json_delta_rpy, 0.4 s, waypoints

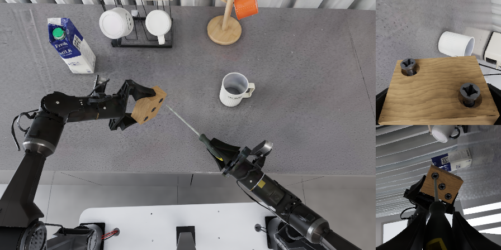R 220 -82 162, 68 73 0, -17 15 -97, 27. L 339 108 171, 28 -77 -57, 41 -44 80, 88. Camera 66 1 789, 33 -2 -94, -3 -100 1

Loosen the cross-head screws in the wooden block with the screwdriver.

{"right": {"position": {"x": 0.2, "y": 0.2, "z": 0.2}, "grip": 0.00}, "left": {"position": {"x": -4.7, "y": -5.8, "z": 0.4}, "rotation": {"roll": -1.0, "pitch": 0.5, "yaw": -1.0}, "grip": 0.47}}
